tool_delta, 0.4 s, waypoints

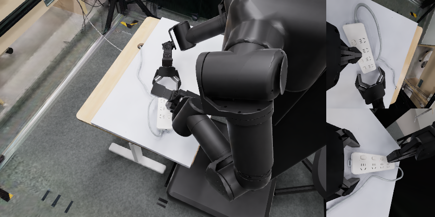R 10 952 656, -3 70 -71, -100 0 4, 94. L 22 899 549, -30 86 41, 34 -31 89, 0. Camera 976, -1 86 51, 100 1 0

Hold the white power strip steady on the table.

R500501508500500500490 L501500511500500500500
